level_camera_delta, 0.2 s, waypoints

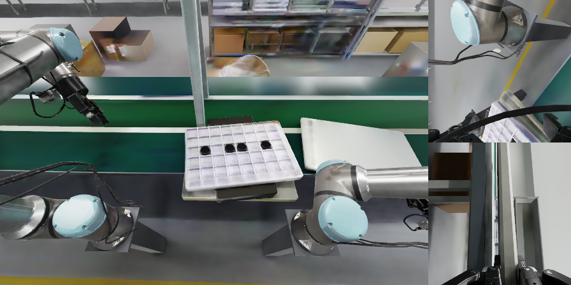R 840 710 298, -20 -3 98, 2 -100 -2, 20. L -396 436 411, 55 68 -48, -30 70 65, 87. Camera 744, -1 80 60, 100 1 0

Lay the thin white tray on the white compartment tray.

R500491499500500500480 L500500500500500500500
